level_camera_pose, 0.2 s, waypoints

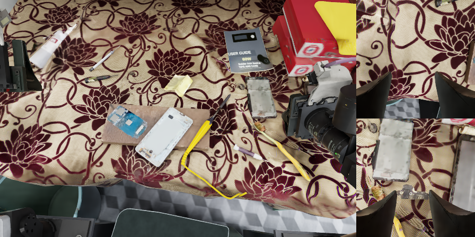R 273 475 235, -4 56 83, 99 -9 11, 46. L -367 397 279, 2 83 56, 100 0 -4, 61. Camera 558, -3 90 43, 100 3 0
R568619309496556583599491511046 L408599320502583556600500496061

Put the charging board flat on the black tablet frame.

R577614309500550586599489506000 L408599320502583556600500496060
